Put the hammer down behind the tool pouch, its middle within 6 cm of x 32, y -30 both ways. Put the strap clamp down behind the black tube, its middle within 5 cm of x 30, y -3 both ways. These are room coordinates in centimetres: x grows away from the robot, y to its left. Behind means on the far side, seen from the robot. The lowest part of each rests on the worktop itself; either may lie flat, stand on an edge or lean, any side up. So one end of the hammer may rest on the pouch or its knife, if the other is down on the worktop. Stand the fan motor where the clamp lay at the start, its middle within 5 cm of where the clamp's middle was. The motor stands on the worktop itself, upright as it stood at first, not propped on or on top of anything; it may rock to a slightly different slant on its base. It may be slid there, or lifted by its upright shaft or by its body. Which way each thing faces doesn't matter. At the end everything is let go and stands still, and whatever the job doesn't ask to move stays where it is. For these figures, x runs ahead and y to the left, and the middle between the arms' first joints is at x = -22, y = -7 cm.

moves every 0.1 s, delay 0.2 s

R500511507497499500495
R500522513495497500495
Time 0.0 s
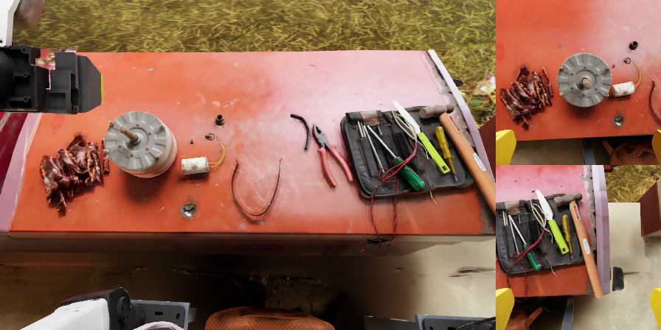C564 R610575305504587549600498495094 L434575314504587549600499494094

R500544527489495500487
R500560537485492499489
R500572543481490498483
R501577544480490498488
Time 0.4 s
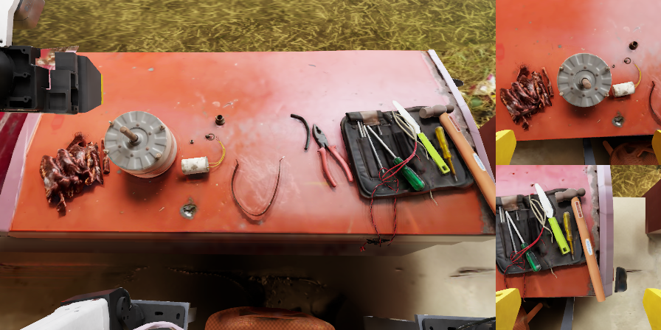C564 R609590314500593538600500500076 L434575314504587549600499494094

R501576544480489497482
R502575544481489497487
R502569546483489497483
R504559551487489497489
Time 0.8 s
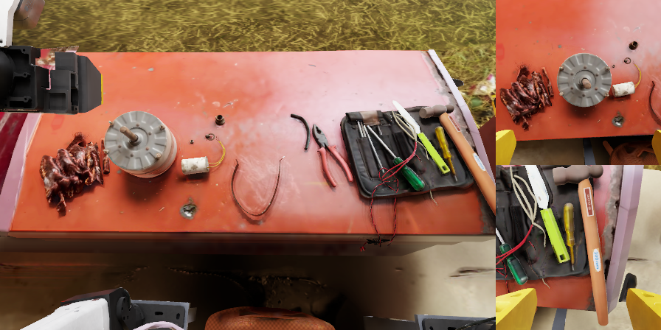C564 R609616325496599513599502510055 L434575314504587549600499494094

R504541544492491497491
R503528533495492497500
R503509521499495497500
R503498516503497497500
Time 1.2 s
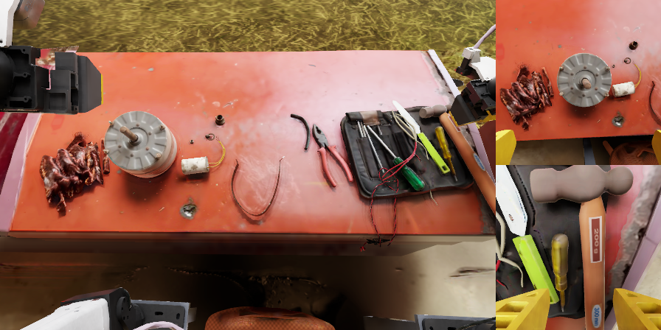C564 R609636337496600496598505518041 L434575314504587549600499494094

R503494511503498498500
R502494509503498498500
R502494509503498498500
R502495509503499498500
